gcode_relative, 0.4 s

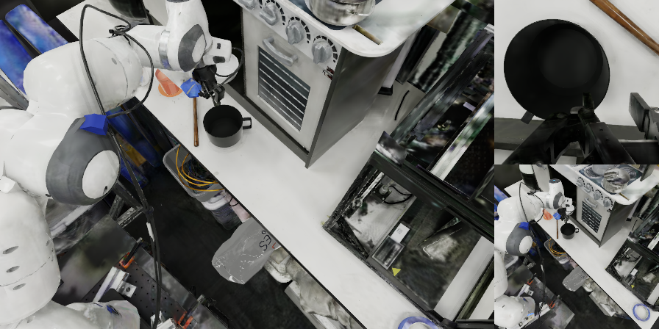R 656 220 46, 0 -10 -99, 15 98 -10, 41. Camera 262 -277 848, 32 30 -90, 64 -77 -3

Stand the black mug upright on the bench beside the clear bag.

G91 G1 X-0.1 Y0.5 Z0.3 A0.2 B0.3 C0.1 S42.2
